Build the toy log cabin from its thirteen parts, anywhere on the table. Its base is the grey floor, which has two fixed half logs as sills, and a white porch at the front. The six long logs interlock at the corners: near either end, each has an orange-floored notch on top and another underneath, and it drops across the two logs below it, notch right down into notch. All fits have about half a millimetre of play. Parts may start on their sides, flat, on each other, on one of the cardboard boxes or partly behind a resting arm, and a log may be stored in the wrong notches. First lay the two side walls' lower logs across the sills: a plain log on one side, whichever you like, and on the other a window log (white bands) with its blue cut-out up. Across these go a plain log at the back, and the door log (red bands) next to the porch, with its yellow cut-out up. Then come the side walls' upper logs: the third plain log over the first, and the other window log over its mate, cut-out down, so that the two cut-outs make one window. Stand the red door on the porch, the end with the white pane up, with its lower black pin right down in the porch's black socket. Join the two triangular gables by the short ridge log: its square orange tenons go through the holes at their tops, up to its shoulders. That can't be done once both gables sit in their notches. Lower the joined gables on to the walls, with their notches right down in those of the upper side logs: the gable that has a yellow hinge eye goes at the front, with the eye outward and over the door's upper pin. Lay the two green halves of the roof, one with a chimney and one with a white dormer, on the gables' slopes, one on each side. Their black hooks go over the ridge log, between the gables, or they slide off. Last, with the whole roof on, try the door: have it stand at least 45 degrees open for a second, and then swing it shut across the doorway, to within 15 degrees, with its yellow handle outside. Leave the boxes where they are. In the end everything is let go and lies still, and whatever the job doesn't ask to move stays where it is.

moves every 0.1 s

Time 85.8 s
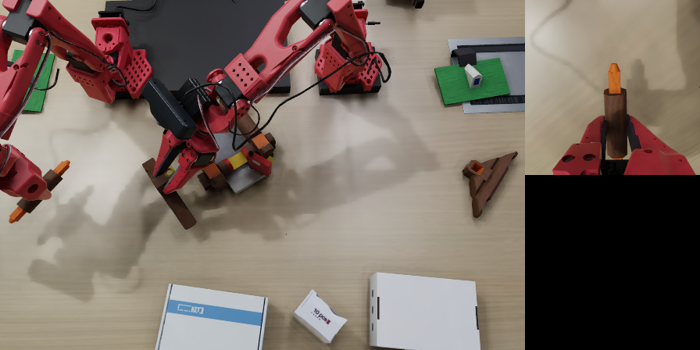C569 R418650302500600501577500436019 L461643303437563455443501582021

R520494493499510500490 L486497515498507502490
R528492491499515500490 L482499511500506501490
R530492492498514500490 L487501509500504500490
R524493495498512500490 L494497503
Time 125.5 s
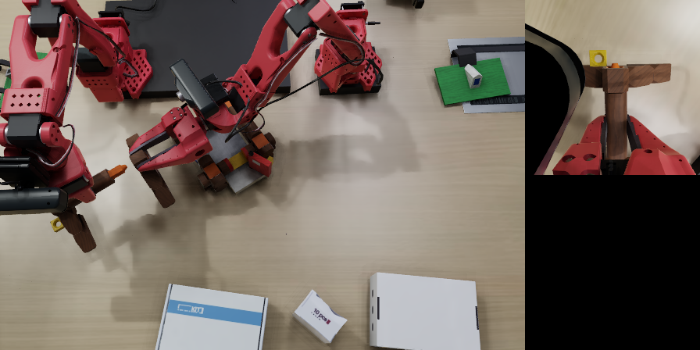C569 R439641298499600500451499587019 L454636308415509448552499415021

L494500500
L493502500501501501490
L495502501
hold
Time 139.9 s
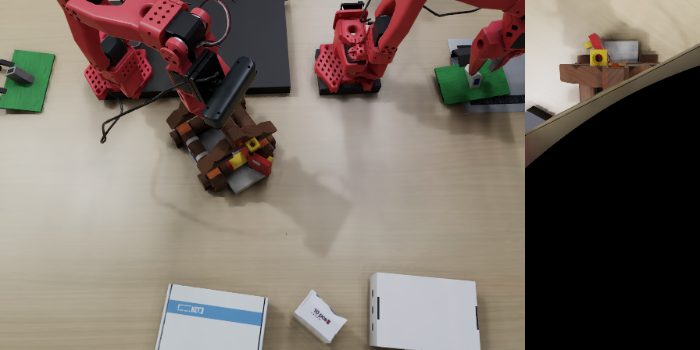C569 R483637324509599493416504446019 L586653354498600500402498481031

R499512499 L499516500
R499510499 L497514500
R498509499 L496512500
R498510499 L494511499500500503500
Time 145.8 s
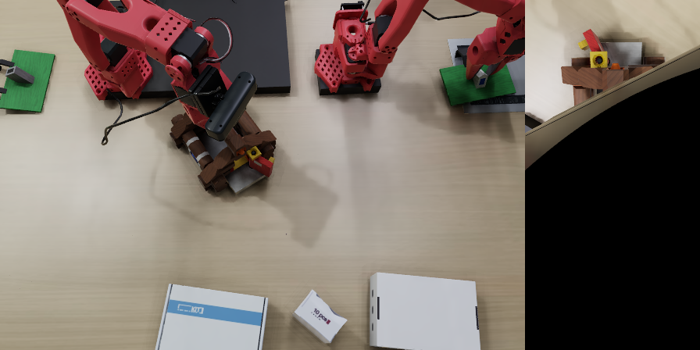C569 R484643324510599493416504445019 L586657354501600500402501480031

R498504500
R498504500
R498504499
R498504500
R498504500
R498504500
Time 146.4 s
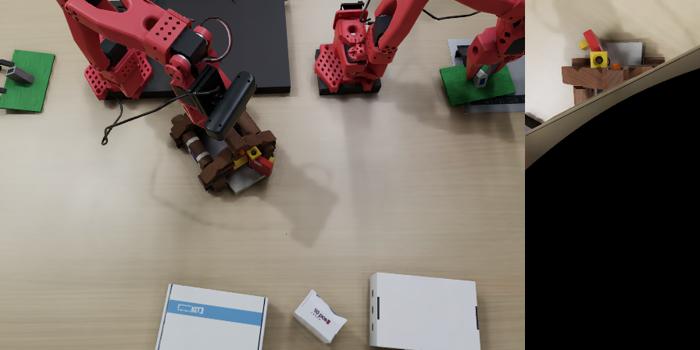C569 R484643324510599492417505445019 L586657354501600500402501480031

R499503500
R499503499
R498503500
R499503500
R499503499
R498503500
R498503500
R499502500
R499502500
R499503500
R499493499
R500484499500500500490
R501485499
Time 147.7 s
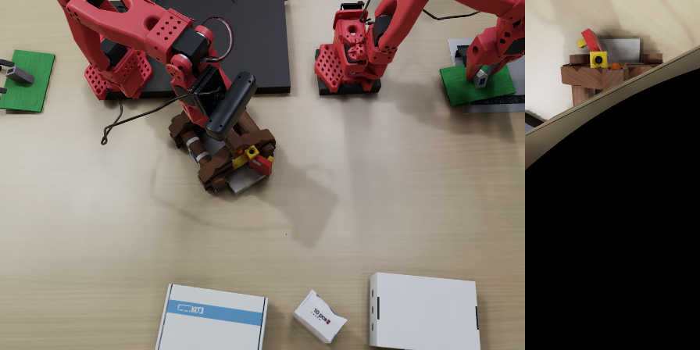C569 R483642324508600494416503445019 L586657354501600500402501480031

R501488498
R501492499
R501494499
R501495499
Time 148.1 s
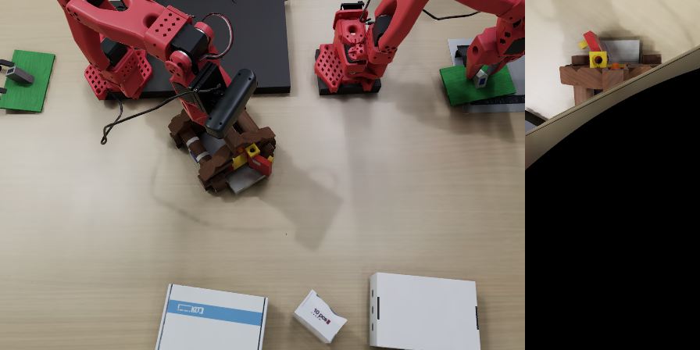C569 R483641324508600494416503445019 L586657354501600500402501480031

R501495499
R501495499
R501495499
R500496499
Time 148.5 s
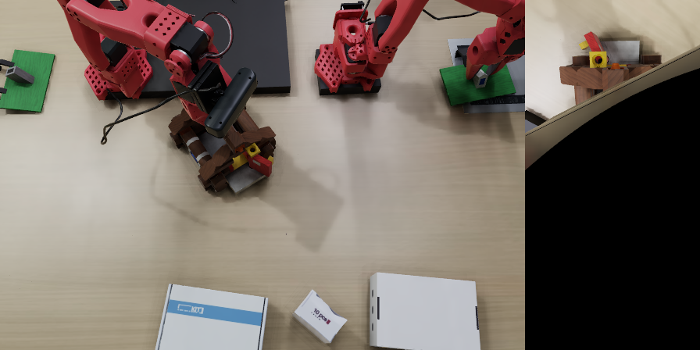C569 R483641324508599494416503445019 L586657354501600500402501480031

R500497499
R500498499
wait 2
R500502500
R499504501499500499490
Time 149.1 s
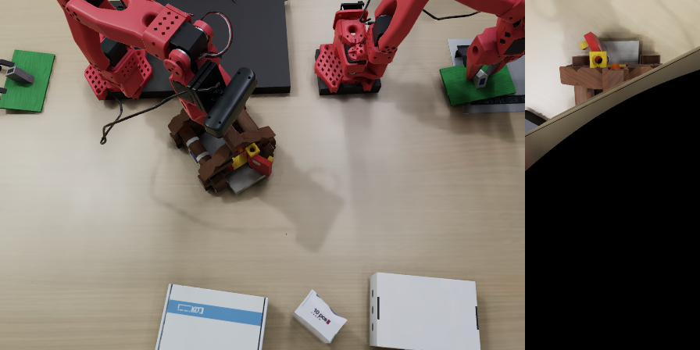C569 R483640324508599493416503445019 L586657354501600500402501480031

R499507501
R499508501500500501490
R499509501
R499506500
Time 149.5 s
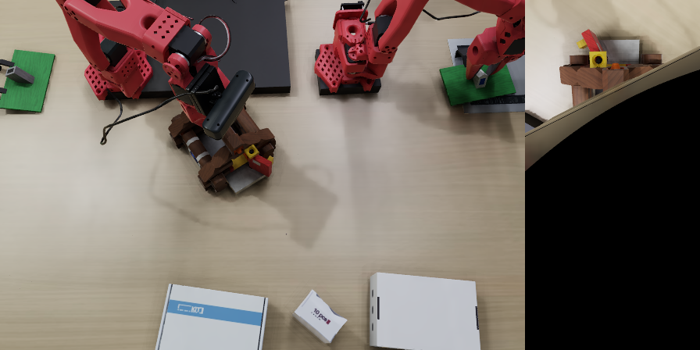C569 R483643324509599493416504445019 L586657354501600500402501480031

R499507501
R499509501
R499507500
R499504500
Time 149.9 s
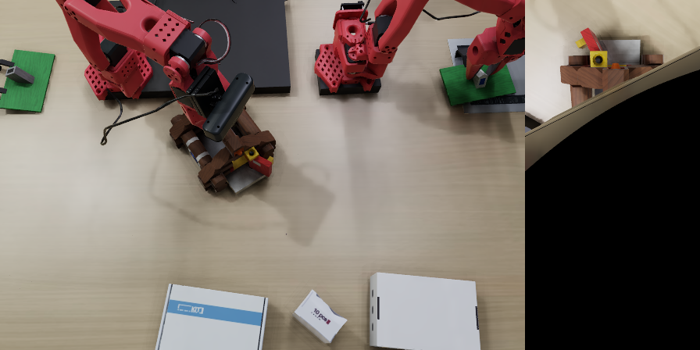C569 R483644324509599493416504445019 L586657354501600500402501480031

R499503501
R499503501
R499503500
hold
hold
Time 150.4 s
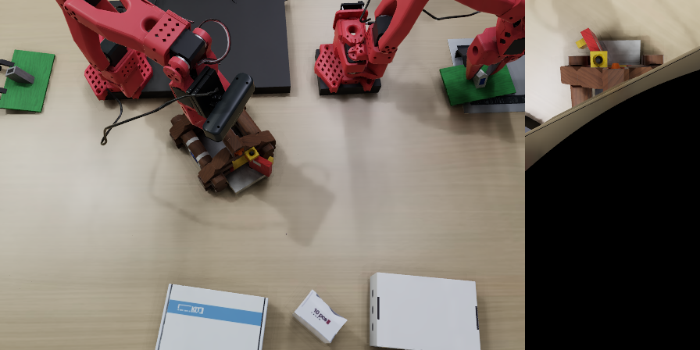C569 R483644324510599493416504445019 L586657354501600500402501480031

R499499499500500500514 L503499500500500500476
R499498498499500499511 L506498500500501499476
R499498498499500499508 L505498500500501500483
L505497500500501499492
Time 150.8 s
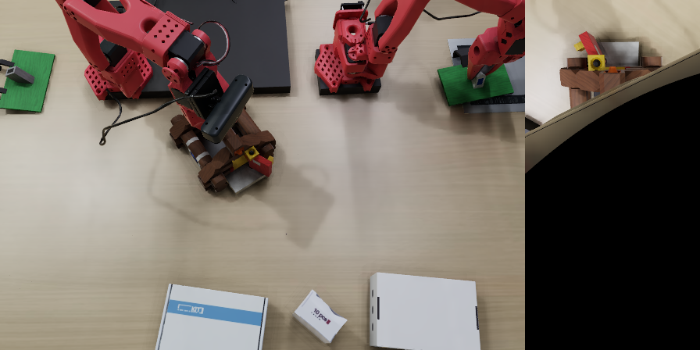C569 R483644324510599492416504445028 L587657354501600500402501480015

L505497500500501499492
L504498500500501499492
L504498500
L504498500
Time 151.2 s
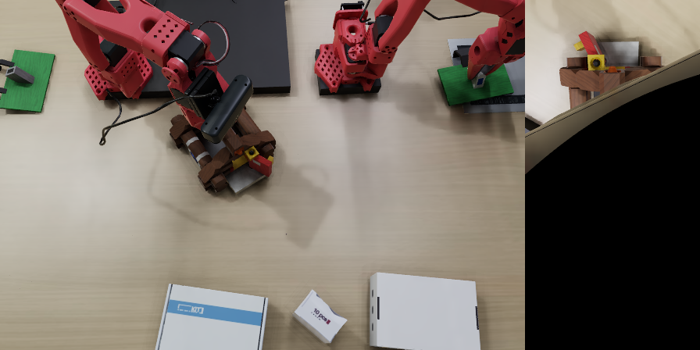C569 R483644324510599492416504445028 L587657354500600500402500481015

L504498500
L504498500
L503498500
L502499500
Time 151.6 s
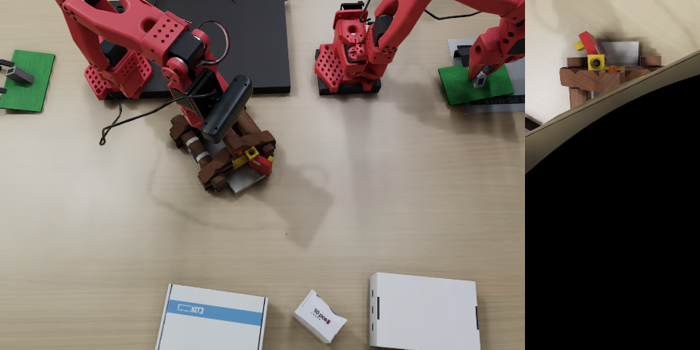C569 R483644324510599492416504445028 L587657354500600500402500481015

L502499500
L502499500
hold
R499490500 L502490500
R498481501 L502481500500500498490
R499476500 L501473495500503497490
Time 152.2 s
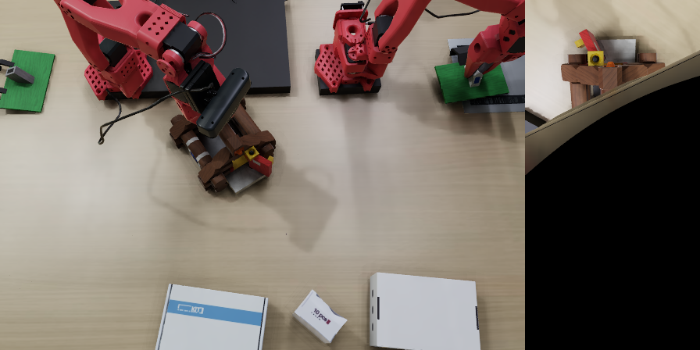C569 R482640324509599493416504445028 L585655354494600500402495481015

R498475499499501499500 L504466490500506493490
R493483492501507500500 L504464483500510492490
R489491485502513502500 L502465480500512492490
R491497488502511502500 L503473485499509492490
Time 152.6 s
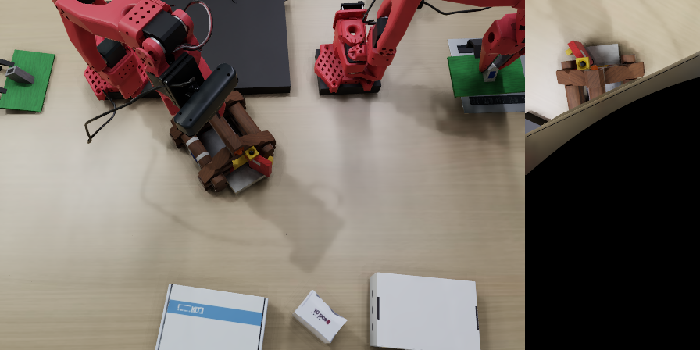C569 R478633320508599492411504454028 L585643348499600500400499494015

R491500489502510502500 L502472486499509492490
R488501487502512502500 L499467482499511492490
R491501489501510501500 L500472484499509492490
R497501496502528499500 L501485493500527494490
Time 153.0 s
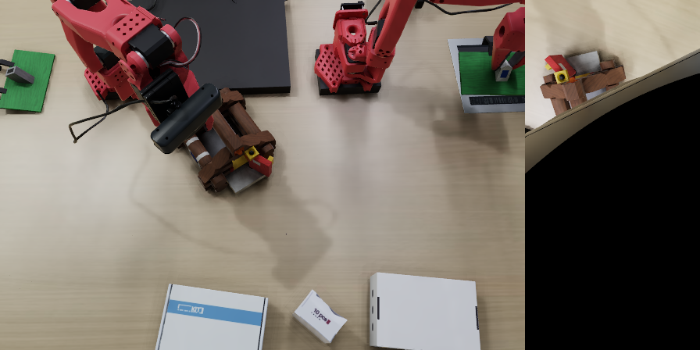C569 R475633316506600492404504472028 L585635343504600499401504514015

R499501499504548498500 L502492498502548495490
R500501500504553498500 L502493499503552495490
R500501501504554498500 L502493500503553495490
R500501501504553498500 L502494500503553495490
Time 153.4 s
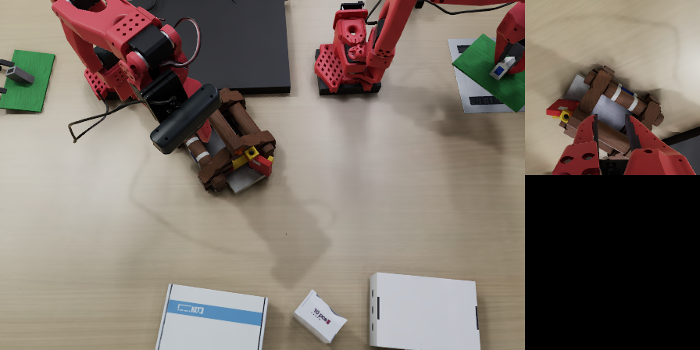C569 R474633315505600493414508551028 L584634342505600499443504582015

R501501501503553498500 L502494500503552495490
R501501501503553497500 L498496489501536495490
R501501502503553498500 L493498477500521495490
R501501502504553498500 L489498471499518496490
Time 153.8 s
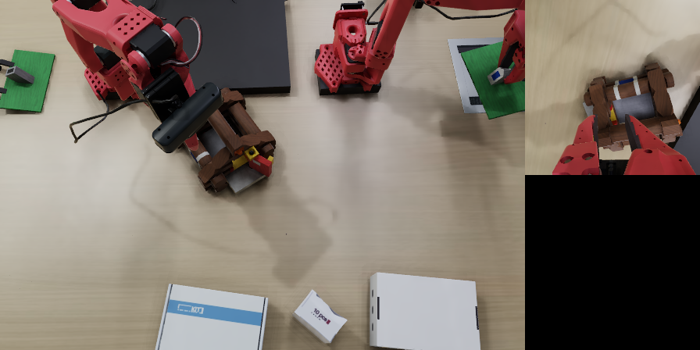C569 R474633315505600494480507598028 L582634337506600498487503599015

R502501502503553498500 L488496471498519495490
R502500501502529499500 L494495483498511495490
R502501501502524499500 L493495486498510495490
R501501501502533499500 L491495483498512495490
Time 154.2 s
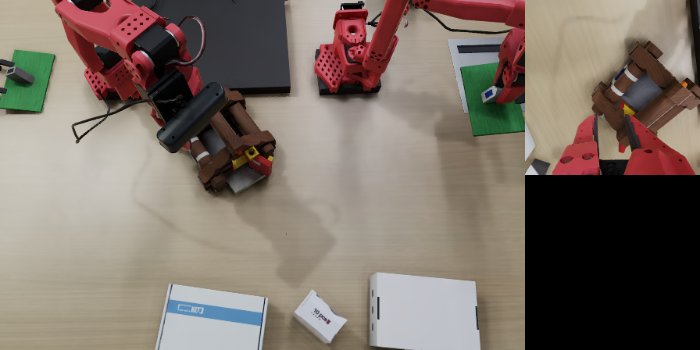C569 R474633315505600494534504594028 L578634329508600496506503600015

R501501501502532499500 L490496482498512496490
R501501501501517499500 L496496490498506496490
R498501499501508501500 L497495492497505495490
R495501496501506501500 L495495491497507496490
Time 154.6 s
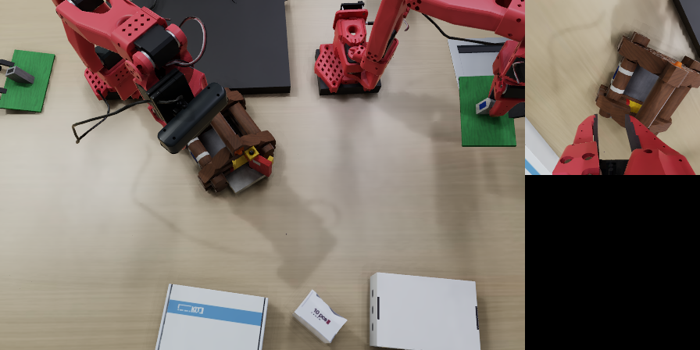C569 R474633315506600494554502584028 L576634325509599495517504598015

R494501495501506501500 L495495491498507496490
R493501495501506501500 L496495492498505496490
R494501496501505501500 L496495492497505496490
R495501496501505501500 L496495493497505496490
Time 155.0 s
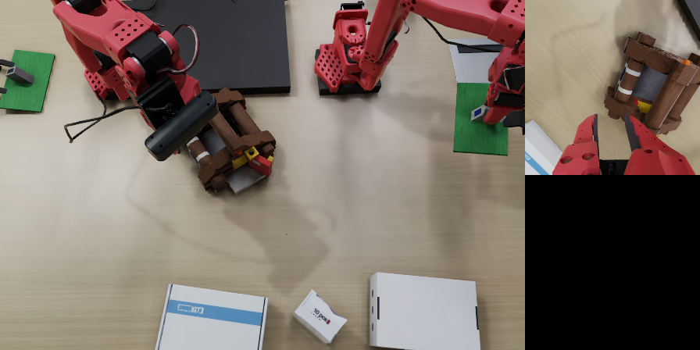C569 R471633313505600494559502580028 L574634322509599494525504597015

R495501497501505501500 L496496493497504496490
R496501497501504501500 L497496494497504497490
R498501498 L499495496498502497490
L501495498498500497490
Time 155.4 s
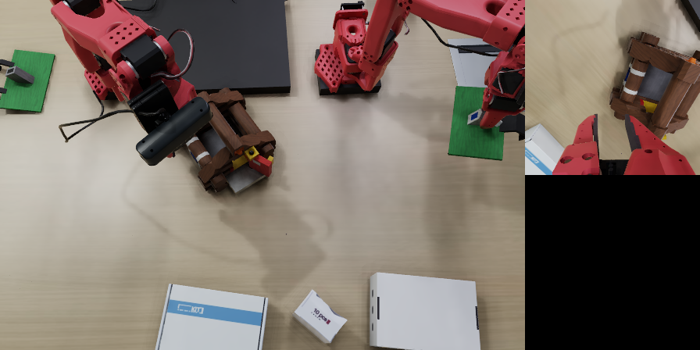C569 R470633312505600493562502578028 L572635321509599493528504596015

L501495498498500497490
L501495499498500497490
L501496499498500497490
L501496499
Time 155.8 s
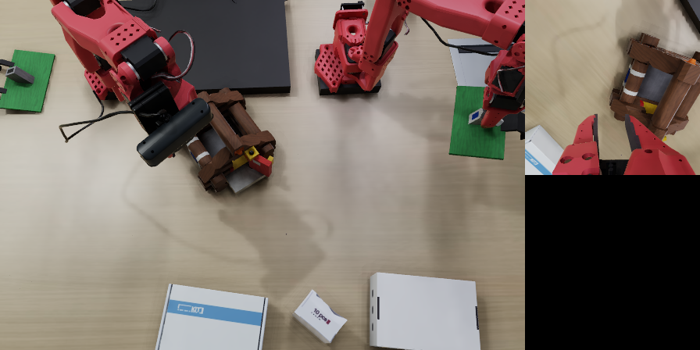C569 R470633312504600494562502578028 L572634321511599492528505596015

L501498499
L500498499
hold
hold
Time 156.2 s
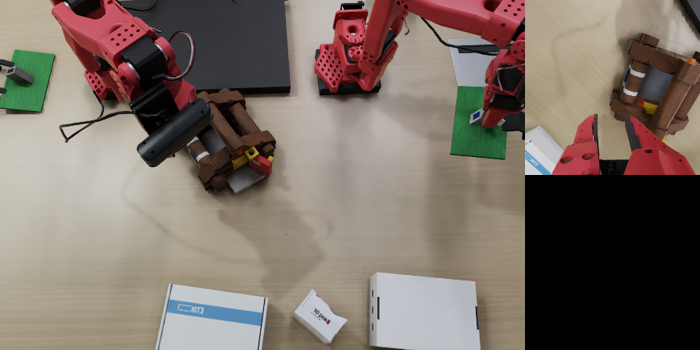C569 R470633312504600494563502578028 L573633320512599491529505596015

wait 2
R489500493500508500500 L491500491500508499490
R477500486500516500500 L481500482499516499490
R471500484500520500500 L475501481499520499490
R472500486500519500500 L475501483499520498490
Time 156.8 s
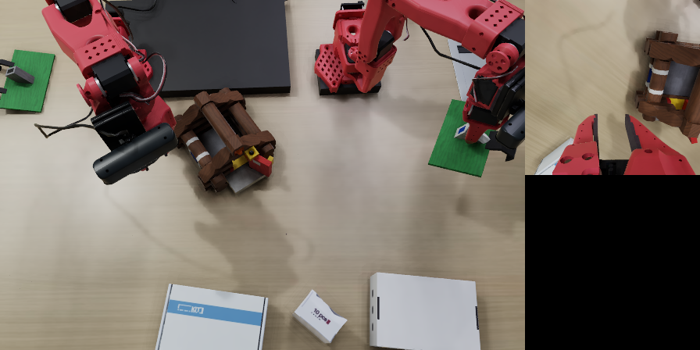C569 R461633306503600493579502562028 L565633313512598486549506587015

R471500489500519500500 L474501484499519498490
R469499492500519500500 L474501485499519499490
R469500493500519500500 L473501488499519498490
R470499493499519500500 L472500489498519498490
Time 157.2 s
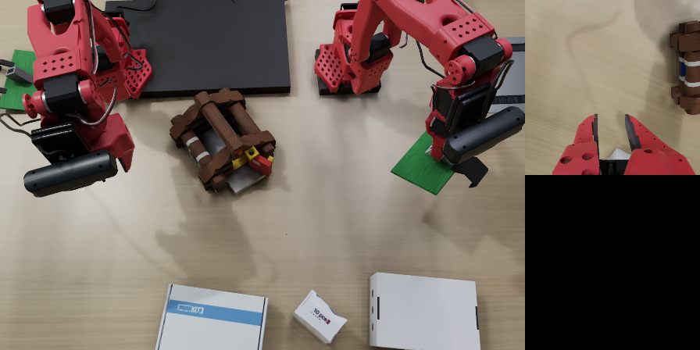C569 R448633302501600494593501537028 L554633307510598481571507570015

R470499497499519500500 L471501492499520499490
R469499500500519500500 L471501493499520499490
R468499502500519500500 L471501495498519499490
R469499504500519500500 L471501496498519499490
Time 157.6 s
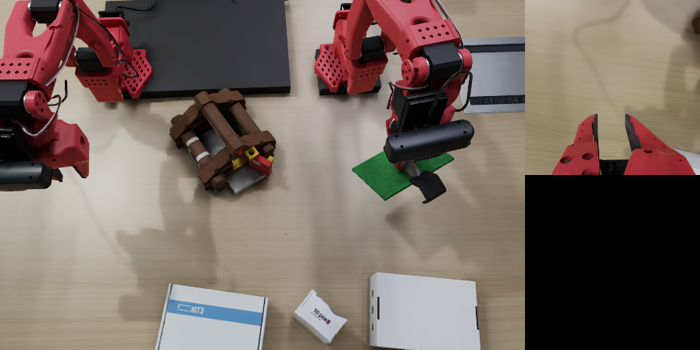C569 R435633301500600494600501509028 L541633304505597476588507547015

R470499505500519500500 L471501499499519499490
R470499505499519500500 L471500501498520499490
R471499509499519500500 L471501503498519499490
R472500513500519500500 L471502504498519499490
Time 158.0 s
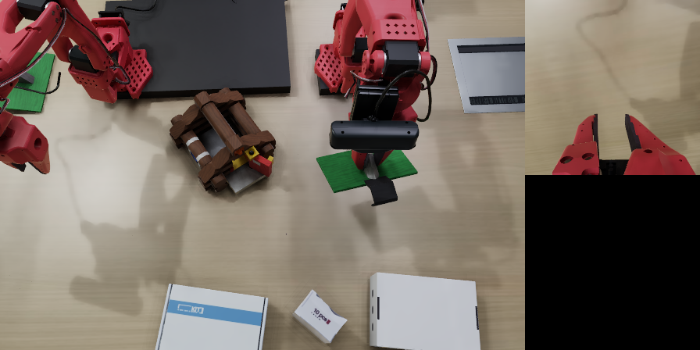C569 R422633304498600494598501480028 L529633304499596472598507520015

R472499514500519500500 L471501506498520499490
R472499513499519500500 L472501508498519499490
R475501516500519499500 L474502509498519500490
R477503521502519498500 L474502511498520499490
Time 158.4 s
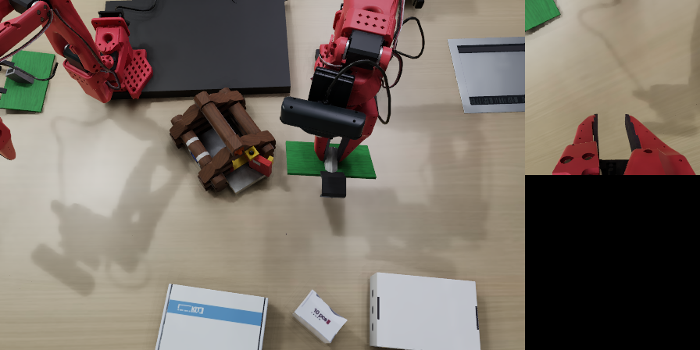C569 R410633311497600495588500453028 L517633307491595470599506491015

R479503522502519498500 L474502513498519500490
R480504522502519498500 L475502514497519500490
R480505522502519498500 L477503515497519500490
R481505522502519497500 L477503517498519500490
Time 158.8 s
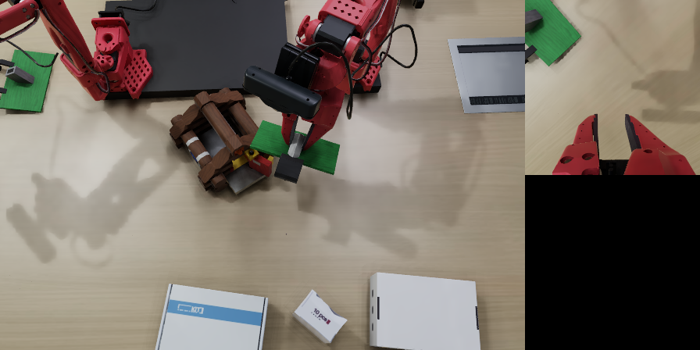C569 R402634319498600497574500433028 L507634312483594469594506467015

R484506523503519497500 L478503518498519500490
R486505525502518497500 L480503519497520500490
R488507526502518496500 L482503520497519501490
R489509526503518494500 L482503521497519501490
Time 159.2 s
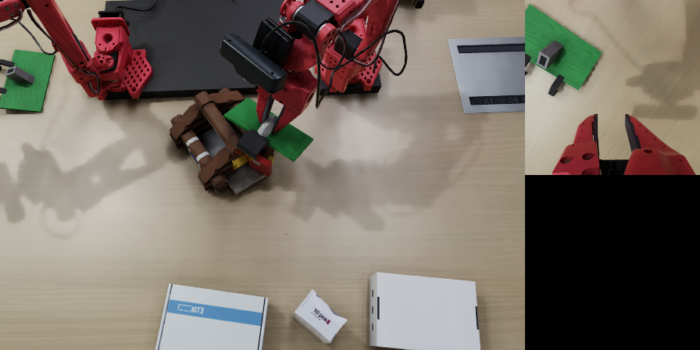C569 R395638331505600502550499413028 L497635321472592472579505439015

R490511525503518493500 L484503523497520501490
R490511525502518494500 L486503524498519501490
R493511526502518494500 L487506523498518501490
R496510527502518493500 L489509523498518501490
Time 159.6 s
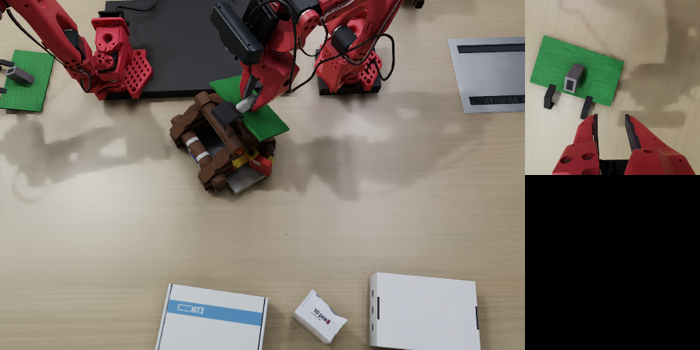C569 R391642342515599502524499403028 L491637331463590477559504420015

R498506516501510496500 L495507514499510500490
R500505514500508497500 L499509504500503499490
R502506516500510496500 L501512500
R502506517500511495500 L502513501
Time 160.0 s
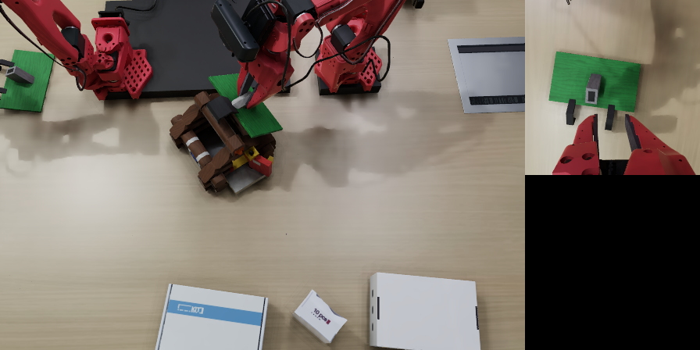C569 R391645349521598500509498400028 L490640333462590479555504416015

R501504508500506497500 L501508501
R501503507500505498500 L501503501
R500503508500505498500
R500504509500506498500 L501502500
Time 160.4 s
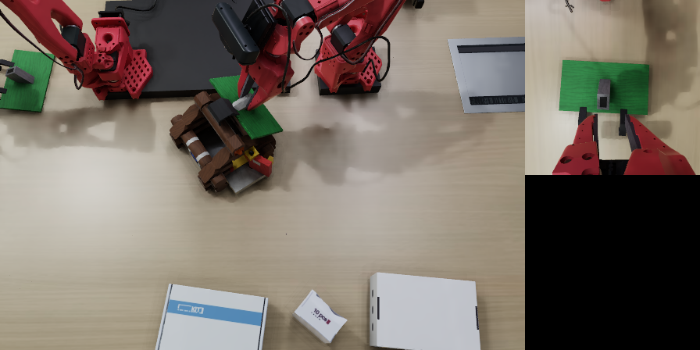C569 R392646352524597499501499400028 L490641333462590479555504416015

R500503507500505498500
R500503507500504499500
R500503507500504499500
R500503506500504498500
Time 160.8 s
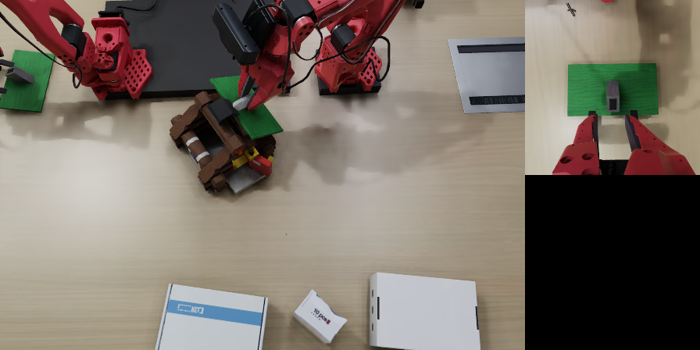C569 R392647355527596497494499400028 L490641333462590479555504416015

R499502505500503499500
R499501502
hold
hold
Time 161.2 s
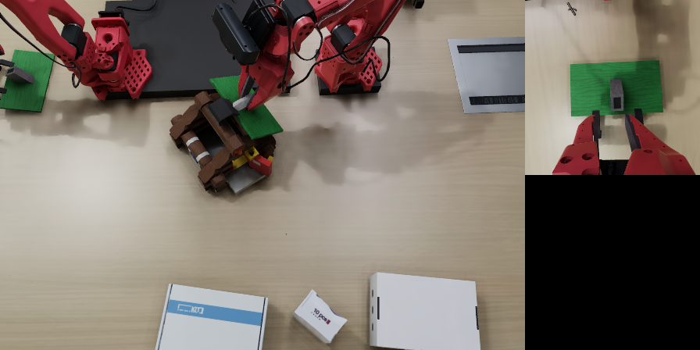C569 R391648356527596497492499400028 L490641333462590479554504416015

hold
L498500497
L497500495
L496499494499499500490
L497499495
